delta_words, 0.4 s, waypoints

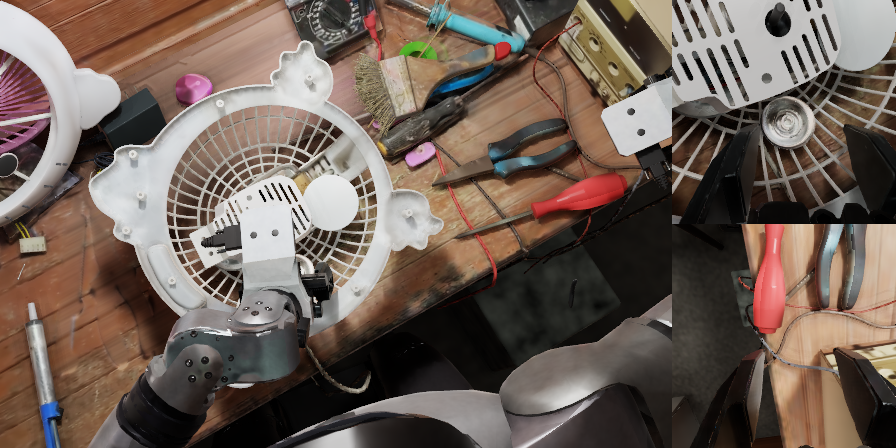R 303 666 260, -15 99 0, -39 -6 92, 44. L -43 713 131, 11 86 49, 99 -15 3, 53. Camera 778, 0 97 25, 100 0 0

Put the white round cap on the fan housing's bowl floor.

R right 0 tipaway 0 L left 6 up 54 near 11 tipaway 12 cw 8 tipright 5 close 1
